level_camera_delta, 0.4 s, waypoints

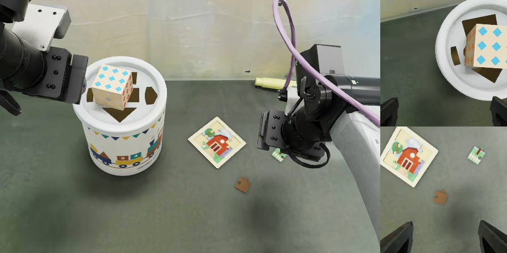R 224 522 280, 0 97 25, 98 4 -17, 59. L -175 402 308, 7 89 45, 99 -1 -14, 83. Camera 713, 8 86 51, 100 -10 0

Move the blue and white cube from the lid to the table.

R477610490476532504490 L571510537505508501499
